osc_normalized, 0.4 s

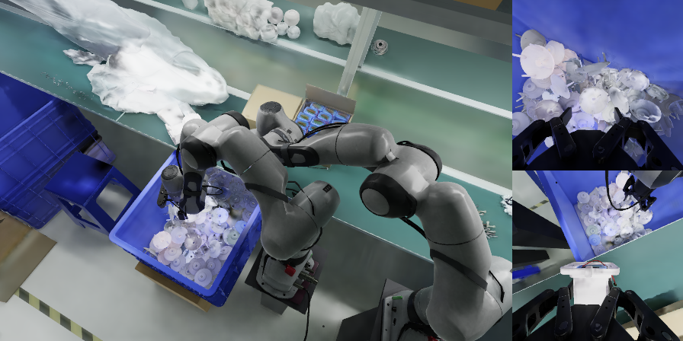R 262 453 452, -9 1 -100, 42 91 -2, 64. L 51 749 175, 0 0 -100, 92 39 0, 88. Camera -329 188 1528, 46 23 -86, 45 -89 0

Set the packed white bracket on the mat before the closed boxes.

[0.002, -0.002, -0.052, 0.014, -0.001, -0.009, 0.46, 0.000, 0.000, 0.000, 0.000, 0.000, 0.000, -1.00]
